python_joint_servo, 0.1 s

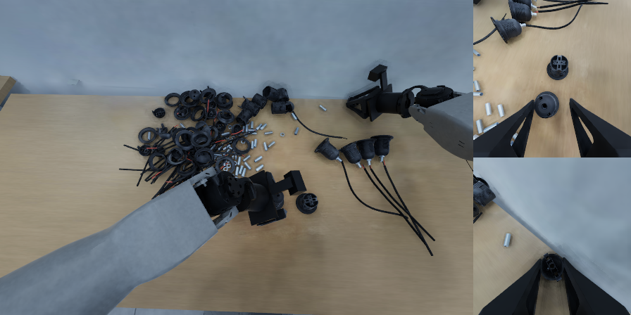R joints -31 -25 41 45 -20 -9 31, 730 -215 16, 55 50 -67, 67 -74 0, 35. L joints 5 41 -50 -102 8 29 30, 380 35 52, 18 -62 -77, -96 -29 1, 60. Torso joints -171. Base. Head 0 62. Camera 247 121 573, 42 4 -91, 8 -100 -1
right.servo_j([-0.543, -0.439, 0.716, 0.778, -0.358, -0.159, 0.544])
right.gripper.move(0.035)
left.servo_j([0.095, 0.715, -0.875, -1.778, 0.135, 0.511, 0.515])
left.gripper.move(0.060)
torso.move(-0.171)
base.move(0.000, 0.000, 0.000)
head.move(0.000, 1.089)

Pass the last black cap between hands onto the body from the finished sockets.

right.gripper.move(0.024)
left.servo_j([0.182, 0.734, -0.938, -1.749, 0.080, 0.462, 0.633])
head.move(0.000, 1.090)
